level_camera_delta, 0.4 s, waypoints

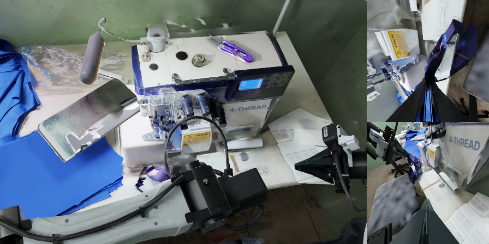R 308 596 260, -87 48 15, 26 19 95, 0. L 45 604 226, -12 80 59, 12 60 -79, 8. Camera 709, 6 85 52, 100 -8 0

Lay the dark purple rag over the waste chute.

R500500500 L498512511499498498492
